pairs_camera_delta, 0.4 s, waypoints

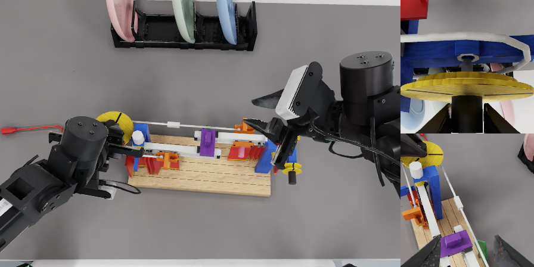R 90 -34 593, -75 -12 65, 44 -82 35, 36. L -178 -14 722, 11 -42 90, -98 -18 4, 20. Camera 853, 4 -42 -91

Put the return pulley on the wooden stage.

R: position x=+0 y=+0 z=+0 rotation rx=+0.0 ry=-0.1 rz=+0.0 grip=-1 | L: position x=+1 y=+5 z=+2 rotation rx=-2.4 ry=-0.3 rz=+0.5 grip=-20
